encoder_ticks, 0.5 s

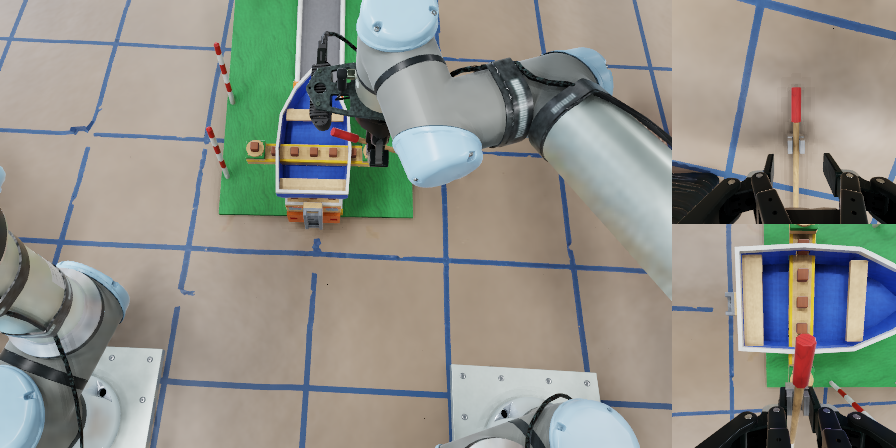R joints 111 -93 111 -116 -94 -71, 416 -91 229, 15 0 -99, 99 2 15, 23. L joints -18 -81 -139 -49 90 148, 228 647 71, 0 0 -100, -97 -23 0, 53. Camera -4 -44 900, 39 1 -92, 5 -100 1
3310,989,3309,730,978,1241,23,1845,1122,461,1492,3072,3735,53

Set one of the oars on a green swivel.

3305,1001,3305,720,979,1237,0,1845,1122,461,1492,3072,3735,53
